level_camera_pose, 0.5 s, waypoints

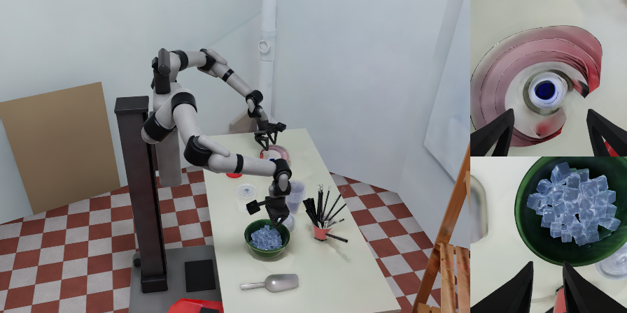R 148 1128 1214, -1 100 -1, -20 1 98, 26. L 167 1159 1788, 31 93 -21, -56 0 -83, 66. Camera 1285, 0 56 83, 100 0 0
R537782554499600499480501598026 L542790697531593479444500417066

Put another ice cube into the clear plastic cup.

R537807553499600500480500598027
